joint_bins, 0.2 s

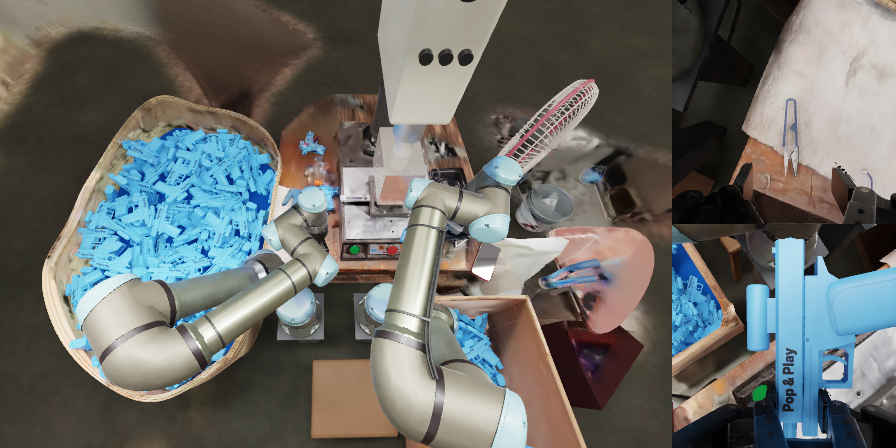R joints -110 -59 -122 -92 99 15, 212 -306 258, 0 18 -98, 56 81 15, 33. L joints 42 -131 148 -108 -91 19, 229 72 110, 1 -2 -100, 92 40 0, 66. Camera -191 32 1082, 46 -2 -89, -1 -100 2

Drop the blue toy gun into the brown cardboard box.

90 120 131 131 124 121 0 128 129 128 127 128 128 192
